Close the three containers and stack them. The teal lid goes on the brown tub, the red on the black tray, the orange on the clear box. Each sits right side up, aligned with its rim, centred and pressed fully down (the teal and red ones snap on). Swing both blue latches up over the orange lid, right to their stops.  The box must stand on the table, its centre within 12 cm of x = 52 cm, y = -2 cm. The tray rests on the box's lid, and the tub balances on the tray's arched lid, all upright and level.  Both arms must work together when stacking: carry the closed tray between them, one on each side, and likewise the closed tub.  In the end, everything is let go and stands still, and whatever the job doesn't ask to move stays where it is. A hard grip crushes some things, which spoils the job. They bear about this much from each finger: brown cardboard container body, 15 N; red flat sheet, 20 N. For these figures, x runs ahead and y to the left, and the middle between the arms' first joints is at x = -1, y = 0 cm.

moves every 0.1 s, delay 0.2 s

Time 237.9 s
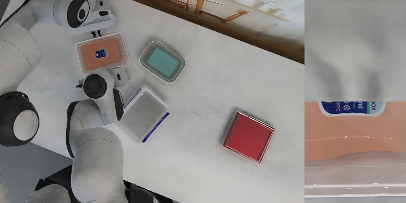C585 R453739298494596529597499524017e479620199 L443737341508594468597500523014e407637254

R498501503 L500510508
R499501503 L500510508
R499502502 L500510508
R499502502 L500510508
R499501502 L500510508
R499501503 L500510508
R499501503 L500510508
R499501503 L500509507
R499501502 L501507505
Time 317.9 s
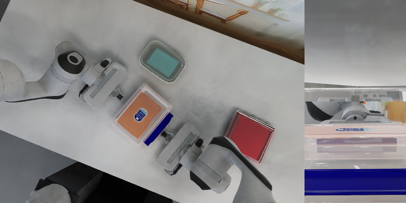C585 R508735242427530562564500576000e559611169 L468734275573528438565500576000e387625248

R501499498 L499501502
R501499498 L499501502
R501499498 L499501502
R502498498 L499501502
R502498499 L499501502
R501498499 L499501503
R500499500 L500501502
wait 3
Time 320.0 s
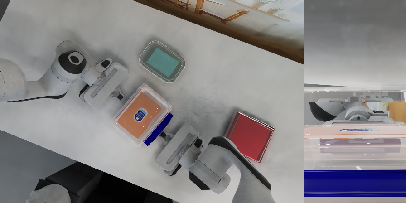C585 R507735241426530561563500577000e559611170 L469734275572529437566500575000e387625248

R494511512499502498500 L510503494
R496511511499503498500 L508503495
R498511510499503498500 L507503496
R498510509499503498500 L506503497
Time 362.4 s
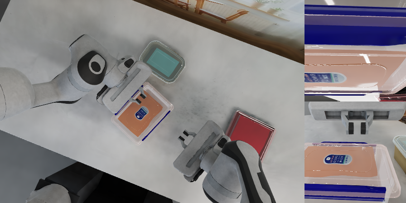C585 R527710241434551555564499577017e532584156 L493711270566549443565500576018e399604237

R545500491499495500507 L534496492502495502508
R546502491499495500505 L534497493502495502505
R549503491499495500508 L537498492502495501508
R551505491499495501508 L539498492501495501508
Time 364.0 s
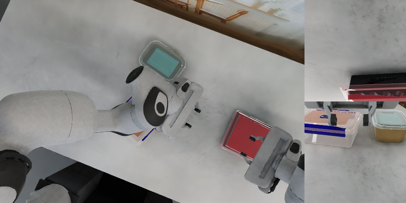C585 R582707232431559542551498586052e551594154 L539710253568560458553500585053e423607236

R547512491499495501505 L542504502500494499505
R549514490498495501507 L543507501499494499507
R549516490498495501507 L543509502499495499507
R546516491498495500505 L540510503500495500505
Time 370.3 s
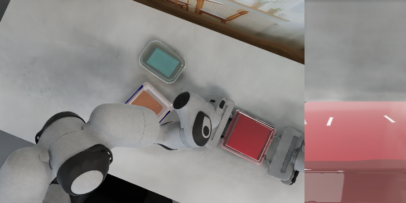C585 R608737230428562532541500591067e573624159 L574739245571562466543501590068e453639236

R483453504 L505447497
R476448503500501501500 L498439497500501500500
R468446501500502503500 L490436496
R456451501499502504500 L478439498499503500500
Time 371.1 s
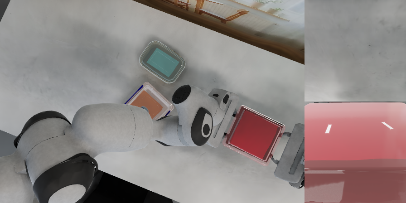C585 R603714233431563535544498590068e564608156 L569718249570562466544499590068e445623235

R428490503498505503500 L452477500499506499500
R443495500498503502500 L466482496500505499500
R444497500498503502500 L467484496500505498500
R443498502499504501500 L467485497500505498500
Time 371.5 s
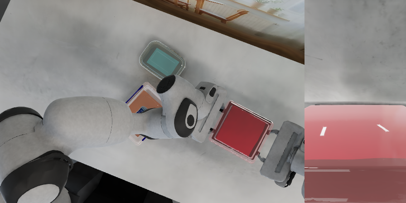C585 R588710236431562538547498588068e557600155 L555714253568563462547502588069e436616237

R453498501499503501500 L476486495500504498500
R448498503499503501500 L471486497500504498500
R444498504500503500500 L467486498500505498500
R452498502 L475486496501505498500
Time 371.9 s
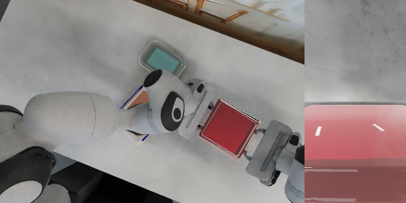C585 R579710237432562540550499587068e553596155 L547714255567563460550502587069e430613238

R448498503500502500500 L471486497500505498500
R445498504500503500500 L468486497500505498500
R454498502 L476486494500504498500
R449499503 L471486495500505498500
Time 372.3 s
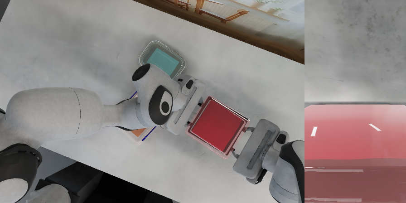C585 R568710239434562542553500585068e548592155 L537714258566563458553502585069e423610238

R445498504500502500500 L468487495500505498500
R454499503 L476487494501505498500
R450499503500502499500 L472487495500505498500
R446498504501502499500 L469488495500505498500
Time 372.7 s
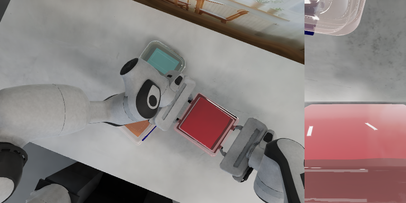C585 R558710241434561544556500583068e543589156 L527713261565563456555502584069e417607238

R455498502 L477488493500504498500
R450498503500502499500 L473489494500505498500
R447498504500502499500 L469489495500505498500
R456498503 L478489493500505498500
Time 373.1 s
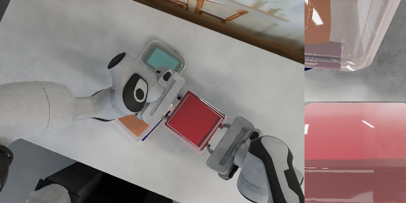C585 R548710242436561546558500581068e538587156 L518713264564562454557501582069e412605237

R451498504500502499500 L473489494500505498500
R447498505501502499500 L469490494500505499500
R456498503 L477491492500505499500
R451498504500502499500 L473492493500505499500
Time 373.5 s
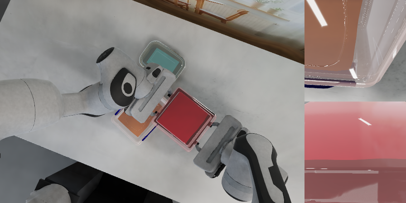C585 R538710244438561548561500579068e534585157 L509712266562562453560501580069e407603236

R448498505500502499500 L470492494500506499500
R456498504 L478492492500505499500
R452498505501501499500 L473493493500505499500
R449497506501502499500 L470493494500505499500
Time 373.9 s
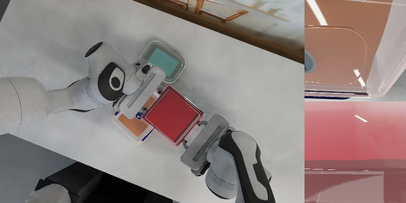C585 R528710245439562550564500577068e530584158 L499712269561562451563501578069e403601235

R445498506 L466494495499506499500
R445499506501502500500 L465495495499505498500
R454498505 L474496493499504498500
R461499504501501499500 L479497492499504498500
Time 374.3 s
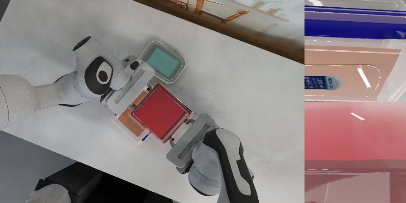C585 R516711247441562552566500575068e526583160 L489712272559563449565501576069e400600233

R467500503 L485497490500504499500
R471501503 L488497490500504499500
R473501502501501499500 L490497490500504498500
R476501502 L492496490499503498500
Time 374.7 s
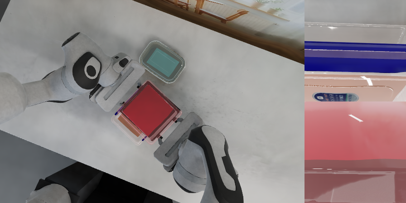C585 R509711248442562553567500574068e524583161 L481713274558563447567501575069e397599233

R478502502 L493497490499503498500
R481504502 L495498491499503498500
R482505502 L496499491500503498500
R484507502 L496500492500502498500
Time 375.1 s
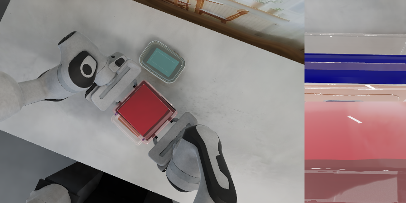C585 R505712248443562554568500573068e523583162 L478714274557563447568501574069e396599233

R485507502 L497499492499502498500
R487505503 L499498491499502498500
R489504503 L501497491499502497500
R491502504 L502497491499502497500
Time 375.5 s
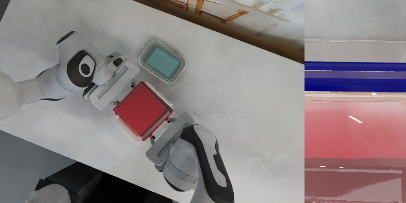C585 R503713248443562553568500573068e523584162 L477715274556563447568501573069e396600233

R491502504 L502496491499502497500
R491501504 L502496491499502497500
R491501504 L502496491499502497500
R491501504 L502496491499502497500
R491501504 L502496491499502497500
R491501504 L502497492
R492501504 L503497493
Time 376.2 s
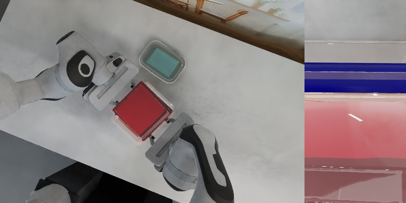C585 R503713248443562554568500573068e523584163 L476715274556563446569501572069e395600233

R493501504 L503497493
R495500504 L505498493
R496500504 L506498493
R496500504 L506498493
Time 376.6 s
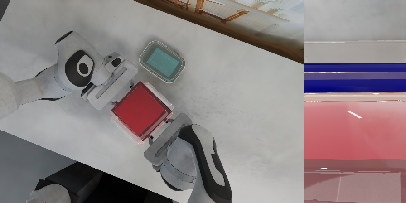C585 R502714248443562554568499573068e523584163 L475715274556562446570500572069e395600233

R496500504 L506498493
R496499504 L506497493
R496499504 L506497493
R496499504 L506497493
R496499504 L506497493
R496499504 L506497493
R496499504 L506497493
R497504504501500501500 L507501493
R499509505501501502500 L508505494
R499512505 L508509494498499499500
R500514505 L508512495
R500514506 L508514496
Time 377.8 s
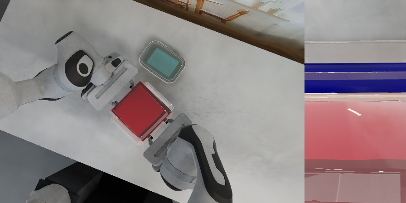C585 R502715248444562554569499572068e524585164 L475715274556562445570500572069e395600233

R500512507 L508515497
R500508508 L508513498
R500504508 L508510499
R503501505 L505508502
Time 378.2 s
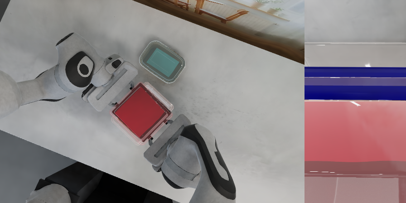C585 R502719247443562554569500573068e527587166 L475717273557561444569501572069e394601234

R507500501 L502506505
R510499498 L499505508
R514498494 L495504511
R517494491 L492500514
R520490488 L488497516
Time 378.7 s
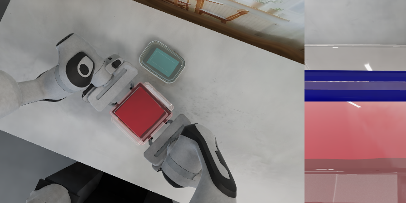C585 R502719247443562554569500573068e527587167 L475717273557561445569501573069e394601235

R522478487 L487486516
R522466487 L486477515
R521457487 L486469513501501501500
R520452487499501499500 L486463511
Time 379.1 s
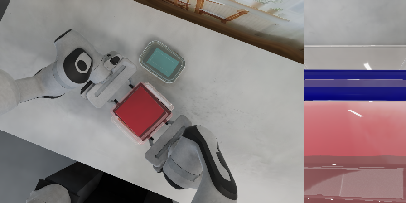C585 R503717246442561554568499573068e525585164 L474715277558560444569500572069e394601234

R517452487 L488461509503500502500
R516454488497500498500 L491461508502499503500
R519460500495500497500 L497466516503497505500
R523466513493499495500 L503470525504496507500
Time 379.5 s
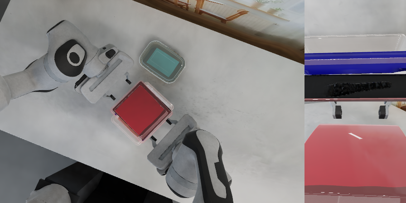C585 R505705247442560555567498574068e516580157 L472705279557560444571498571069e394597231

R522475514494500496500 L504478524504496506500
R524482525493500495495 L507485529505496507495
R527488532492500494495 L508490533505496508495
R526493532492501494494 L507495532505496509495
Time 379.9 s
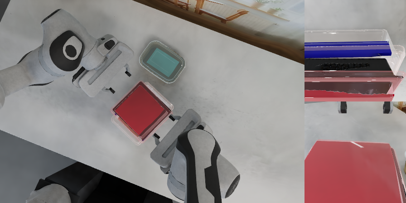C585 R507697251443565550565498576066e511578153 L474697285556565449569498573065e395595228

R527496539493501494495 L509498538506496509495
R528499542492501494493 L511501542506495509493
R528501538493501494500 L510504539506495508500
R530503542493501494496 L512507542506495508496
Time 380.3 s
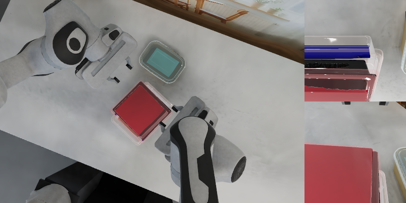C585 R511694260446572545562498578050e514579156 L477694293552571453568499574052e398595229

R532505544492501493494 L513508545506495509494
R532506543492501493500 L513509545506494508500
R533509546492501493500 L515512547506494508500
R533513547493501493493 L515516548507494508494
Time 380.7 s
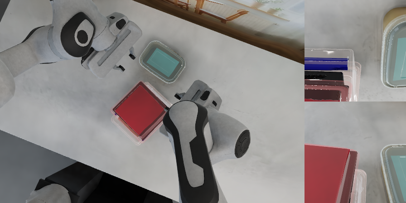C585 R515694272450578538559498580048e520583163 L480694302548578459566500575047e402599232

R535517549493501492495 L515519549507494509495
R530515537494502494500 L512516539505495507500
R530522534494503494500 L511523537505495506500
R529529531494503494493 L510530536505495506495
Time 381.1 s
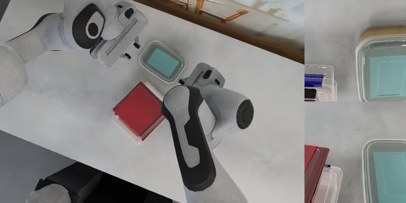C585 R519696284455583533557498582043e525589171 L484697312543583465563500577042e406604237

R530532531494502494495 L509534537505495506495
R528527525495502495500 L508529531504496505500
R526527520496503496500 L507529526503496503500
R525525514497503496500 L505526522503497503500
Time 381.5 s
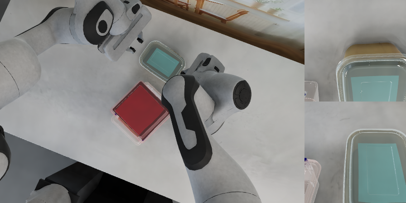C585 R521704291458586529556499583038e528596179 L487705319540586468562501579036e409610241

R525523511497503496500 L503525520503497502500
R524520509498504496500 L502522518503497502500
R524517507498504496500 L502519517503497502500
R523512506498504497500 L502514515503497502500
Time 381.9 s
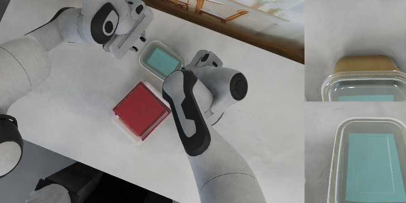C585 R522711294458587527555500584038e530601185 L488712321539587469561501579036e411616245

R523510504498504497500 L501512514503497502500
R523509503498504497500 L501511513503497502500
R523509502498504496500 L500512513503497502500
R522510502498503496500 L500513512503497502500
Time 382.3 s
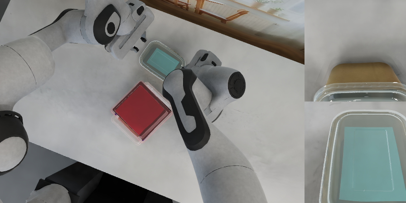C585 R523714295458586527555501583038e531604187 L488715322539587469561501579036e412618246

R522510502498503496500 L500512512503497502500
R522507502499503497500 L500509512503498502500
R522505502499504497500 L500506512503498502500
R522503502499504497500 L500504512503498502500
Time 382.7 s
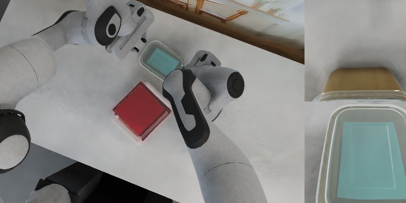C585 R523717296458587527555501583038e531605188 L488718322539587469561501579036e413619246

R522501501499503497500 L500503512503498502500
R522500501499503497500 L500503511503498502500
R522500501499503497500 L500504511503497501500
R521500501499503497500 L499504511503497501500
R521501500499503497500 L499504511503497501500
R519501500498503497500 L499503510502498502500
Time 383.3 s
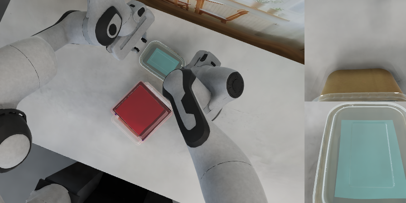C585 R524717296459587527555500583038e531606188 L489718323538587470561501579036e413620247

R516501500498503498500 L499503510502498502500
R514501500498503498500 L499503510502498502500
R514501500499503498500 L499503510502498502500
R513501500499502498500 L499503510502498502500
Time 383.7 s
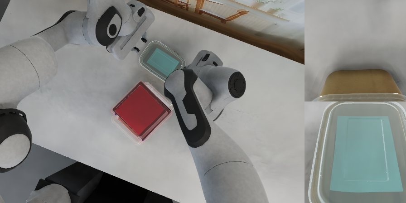C585 R525717296460587527556500583038e531606188 L489718323539587470561501579036e413620247

R513501500499502498500 L499503510502498502500
R513501500499502498500 L500503508502498501500
R513501500499502498500 L500502506
R513501500499502498500 L501502504
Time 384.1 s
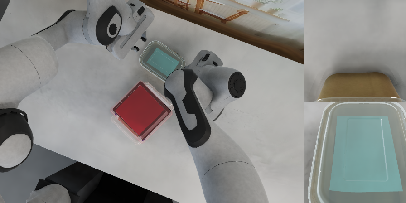C585 R525717296460587527556500583038e531606188 L488718324538588471560501580036e413620247

R512500500499502498500 L500501502
R509500500
R505500499
R502500499
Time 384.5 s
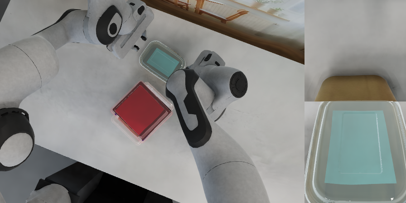C585 R528717296462588527557499582038e532606188 L488719325538588471560500580036e413621247

hold
hold
hold
hold
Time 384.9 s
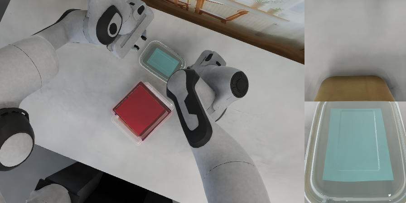C585 R528718296462588527557499582038e532606188 L489719325538588472559500581036e413621247

hold
R501507499 L500507499
R501513499 L500514500
R501526499500501501500 L500526500
